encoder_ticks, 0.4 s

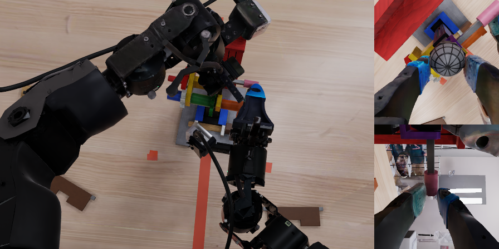R joints 13 14 -55 68 -71 -26 -50, 369 -72 173, 100 -6 -1, 1 0 100, 11. L joints -68 -10 68 60 -60 -5 77, 385 -6 201, 18 -20 -96, -77 -64 -2, 32. Camera 45 9 909, 33 3 -94, 9 -100 0
2195,2208,1424,2818,1238,1752,1474,11,1277,1940,2820,2732,1369,1989,2923,32

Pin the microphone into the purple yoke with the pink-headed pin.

2222,2196,1383,2799,1246,1753,1447,0,1277,1940,2820,2732,1369,1989,2923,0
